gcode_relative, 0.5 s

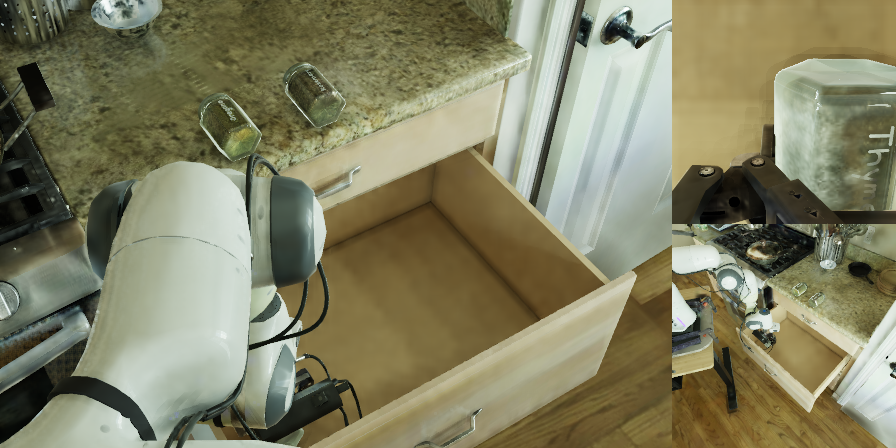R 476 -24 -400, 2 -3 -100, -49 87 -4, 66. Camera -213 -115 852, 67 -1 -74, -1 -100 0

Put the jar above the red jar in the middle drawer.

G91 G1 X0.6 Y0.1 Z0.7 A0.0 B0.0 C0.0 S25.9
